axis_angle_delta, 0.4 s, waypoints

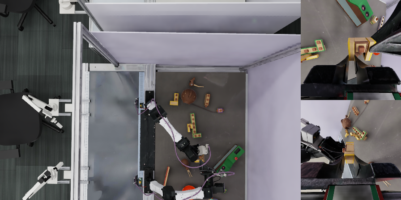R 380 -104 234, 0 92 -39, 42 -35 -83, 31. L 336 -56 199, 64 -33 -69, -2 -91 41, 15. Camera 56 289 2009, -3 2 -100, 100 1 -3

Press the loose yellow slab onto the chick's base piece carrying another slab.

right position: -0.5 1.1 -0.6; rotation: -0.11 -0.58 0.81 3.6; gripper: 0.0
left position: -0.3 -2.2 2.2; rotation: -0.82 -0.40 -0.40 6.1; gripper: 0.0
